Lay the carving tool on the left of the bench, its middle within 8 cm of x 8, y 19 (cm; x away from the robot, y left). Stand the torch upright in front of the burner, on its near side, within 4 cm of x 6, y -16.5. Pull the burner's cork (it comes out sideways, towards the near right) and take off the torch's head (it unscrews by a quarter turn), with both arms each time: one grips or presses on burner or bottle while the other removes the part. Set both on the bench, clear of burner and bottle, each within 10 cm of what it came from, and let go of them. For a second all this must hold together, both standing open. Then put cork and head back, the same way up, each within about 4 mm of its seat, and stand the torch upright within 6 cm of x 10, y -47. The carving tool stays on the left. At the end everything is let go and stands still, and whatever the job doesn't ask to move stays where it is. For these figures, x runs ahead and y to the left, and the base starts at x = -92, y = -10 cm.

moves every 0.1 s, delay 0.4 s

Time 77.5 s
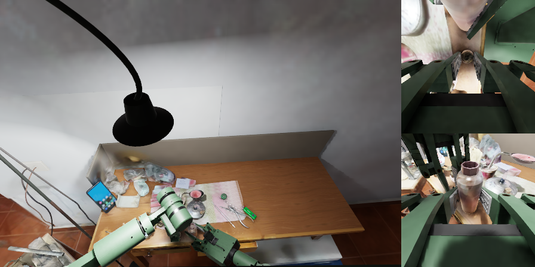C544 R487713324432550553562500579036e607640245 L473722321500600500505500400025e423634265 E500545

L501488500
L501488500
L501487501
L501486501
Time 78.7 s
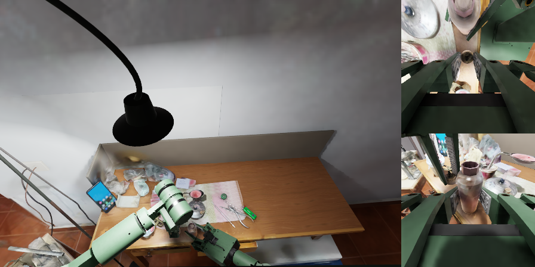C544 R487713324432550553562500579036e607640245 L474710321500600500502500400025e424633266 E500545

L502490501500502499500
L501494501
L501495501
L501493500500501500500
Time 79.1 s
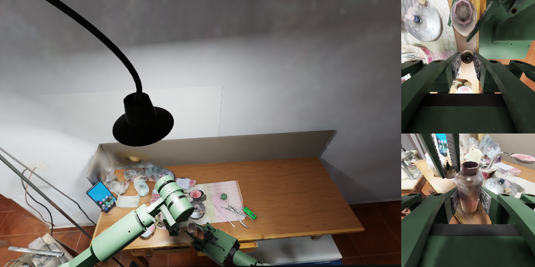C544 R487713324432550553562500579036e607640245 L474706321499600500500500400025e425632267 E500545

L502493500
L502494501500502500500
L501494501
L501494501
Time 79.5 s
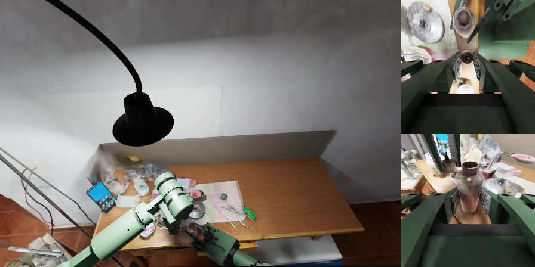C544 R487713324432550553562500579036e607640245 L475703321500600500498500400025e425632268 E500545

L501495500
L501497500500501500500
L501497500
L501496500
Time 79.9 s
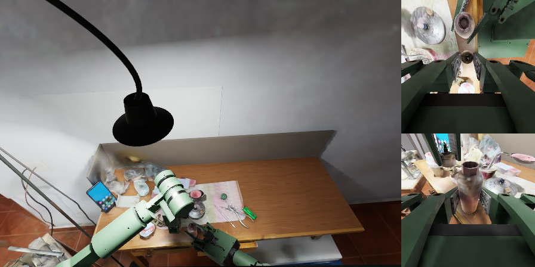C544 R487713324432550553562500579036e607640245 L475701322500600500496500400025e426631269 E500545

L501497500
L501497501500501500500
L501497501
L501497500
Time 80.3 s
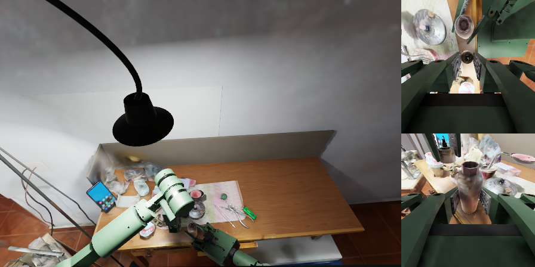C544 R487713324432550553562500579036e607640245 L476699322500600500495500400025e426631269 E500545

L500497500
L500498500500501500500
L501498500
L501497500
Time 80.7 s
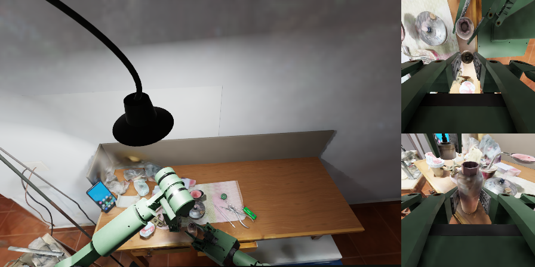C544 R487713324432550553562500579036e607640245 L476698322500600500495500400025e426630269 E500545

L501497500
L501498501
L500498501500501500500
L500497500
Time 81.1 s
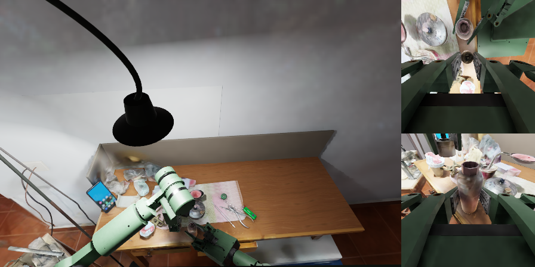C544 R487713324432550553562500579036e607640245 L476697322500600500494500400025e427630270 E500545

L501498500
hold
hold
hold
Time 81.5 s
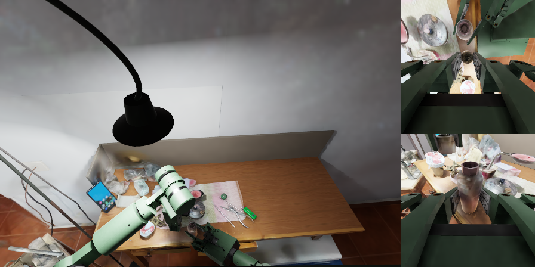C544 R487713324432550553562500579036e607640245 L476696322500600500493500400025e427630270 E500545

hold
L505499500
L510499500
L511499500
L511499501
L512499501
L512498500
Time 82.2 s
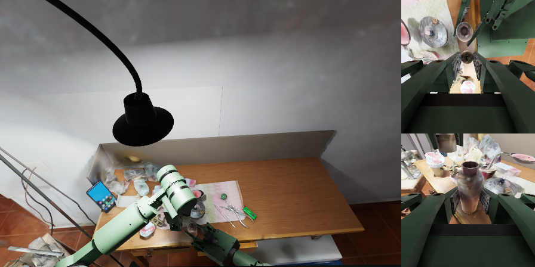C544 R487713324432550553562500579036e607640245 L479696322500600500493500400025e429629271 E500545

L512498500
L512499501
L512499501
L511499500
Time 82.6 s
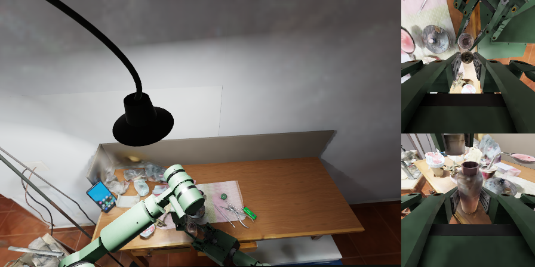C544 R487713324432550553562500579036e607640245 L484695322500600500493500400025e432627272 E500545

L508501500e500497506
L505503500e497498505
L501504501
L500504500
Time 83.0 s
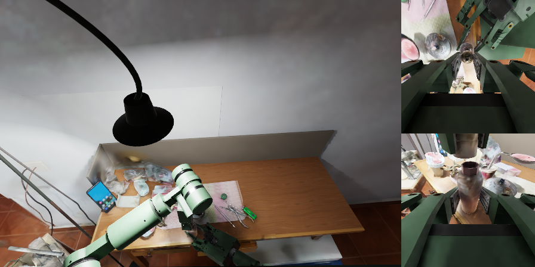C544 R487713324432550553562500579036e607640245 L489695322500600500493500400025e435625273 E500545

L499504500
L499504500
L500504500500501500500
L500504499500502500500
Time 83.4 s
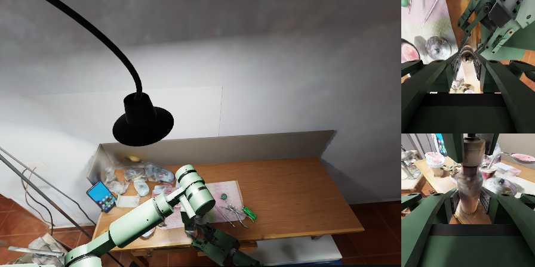C544 R487713324432550553562500579036e607640245 L490696322500600500493500400025e435624274 E500545

L500504499500509500500
L500504500500515500500
L499503500500516500500
L499502500500517500500
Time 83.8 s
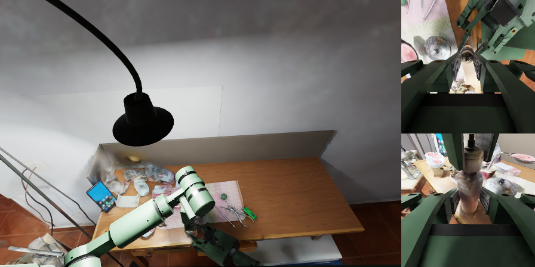C544 R487713324432550553562500579036e607640245 L490698322500600500491500400025e434624274 E500545

L500501500500520500500
L500500500500522500500
L499500500500531500500
L499500500500539500500e496499504
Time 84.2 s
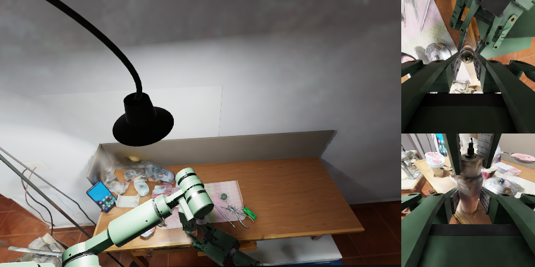C544 R487713324432550553562500579036e607640245 L490699322500600500467500406025e432624277 E500545

L499500501500542500500e498499502
L500501500500543500500
L499501500500540500500
L499500500500537500500
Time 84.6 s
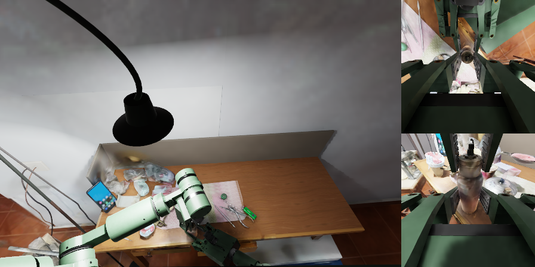C544 R487713324432550553562500579036e607640245 L490699322500600500427500431025e429623280 E500545

L499500500500530501500e504502495
L498500501500524501500e508505489
L500501498500512500520
L500501499500502500519
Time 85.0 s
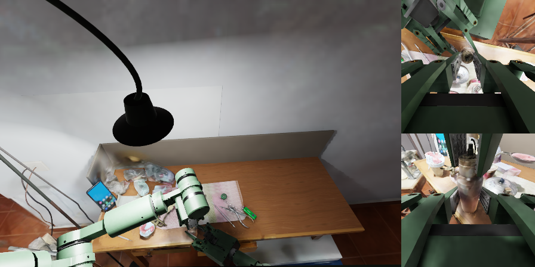C544 R487713324432550553562500579036e607640245 L490699322501600500401501487025e427622282 E500545

L500500500500500500516
L500500500
hold
hold
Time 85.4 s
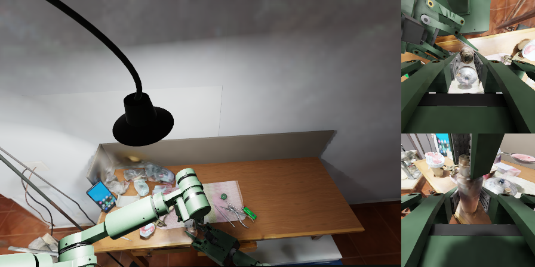C544 R487713324432550553562500579036e607640245 L490700322500600500400500508040e428623281 E500545

hold
L500494500
L500488500
L500486501
L500486501e509501493
L501486500e511501491
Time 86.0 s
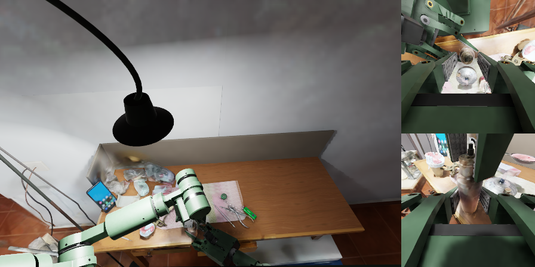C544 R487713324432550553562500579036e607640245 L490699322500600500400500508043e429623281 E500545

L502486498
L501489500
L501490500
L500487500
